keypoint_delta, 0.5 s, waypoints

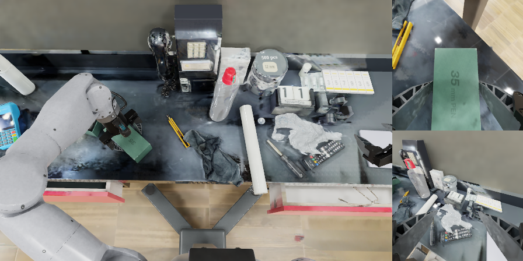R 453 635 238, -29 55 78, 93 -1 36, 82. L -230 865 293, 25 94 -23, -67 0 -75, 83. Camera 899, 0 94 35, 100 0 0

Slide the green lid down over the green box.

L500500500514500517483501482
